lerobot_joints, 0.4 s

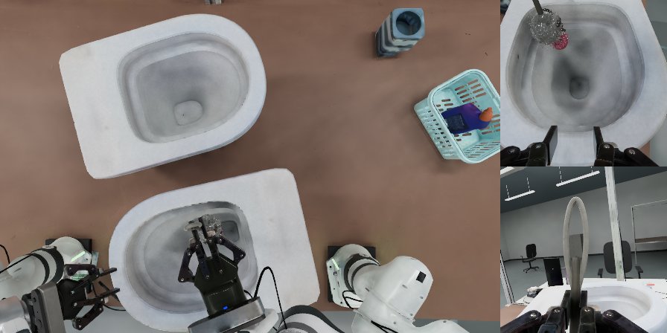R joints 57 -41 23 -145 -87 129 117, 221 -76 584, 93 37 -1, 37 -92 -11, 13. L joints -56 -69 -20 -160 -31 128 20, 65 151 444, 13 -60 -79, -98 -21 0, 43. Camera 320 -192 1159, 2 4 -100, 2 -100 -4
{"right_j1.pos": 57.4, "right_j2.pos": -40.8, "right_j3.pos": 23.0, "right_j4.pos": -144.9, "right_j5.pos": -87.0, "right_j6.pos": 128.6, "right_j7.pos": 116.8, "right_grip.pos": 15, "left_j1.pos": -56.4, "left_j2.pos": -69.0, "left_j3.pos": -20.0, "left_j4.pos": -159.6, "left_j5.pos": -30.7, "left_j6.pos": 128.0, "left_j7.pos": 20.3, "left_grip.pos": 49}

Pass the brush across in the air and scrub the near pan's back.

{"right_j1.pos": 62.4, "right_j2.pos": -45.1, "right_j3.pos": 17.1, "right_j4.pos": -141.2, "right_j5.pos": -94.4, "right_j6.pos": 145.9, "right_j7.pos": 109.8, "right_grip.pos": 0, "left_j1.pos": -62.4, "left_j2.pos": -50.4, "left_j3.pos": -4.6, "left_j4.pos": -141.3, "left_j5.pos": -30.9, "left_j6.pos": 125.5, "left_j7.pos": 41.6, "left_grip.pos": 50}
